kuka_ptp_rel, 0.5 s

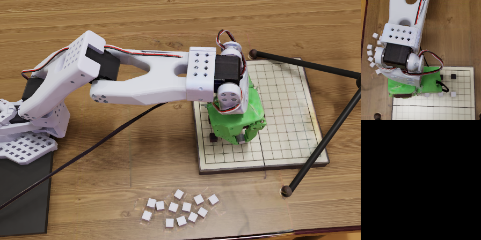R joints 10 44 -48 80 17, 300 -52 49, 23 -4 -97, -97 -7 -22, 10. Camera 190 -262 526, 4 45 -89, 100 -8 0

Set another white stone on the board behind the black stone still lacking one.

PTP_REL {A1 -1.74, A2 0.28, A3 2.70, A4 -3.82, A5 -5.39}
GRIP(0.0)
